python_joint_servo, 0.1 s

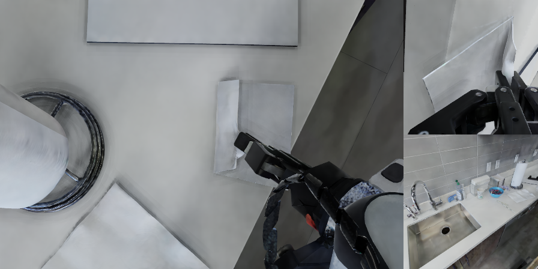R joints -62 64 -1 -71 90 138 -53, 689 481 27, 16 82 -55, -24 57 78, 8. Camera 575 483 743, 13 8 -99, 49 -87 0
arm.servo_j([-1.074, 1.115, -0.023, -1.233, 1.578, 2.410, -0.930])
arm.gripper.move(0.008)

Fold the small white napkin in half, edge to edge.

arm.servo_j([-1.102, 1.104, -0.015, -1.245, 1.573, 2.354, -0.963])
arm.gripper.move(0.000)
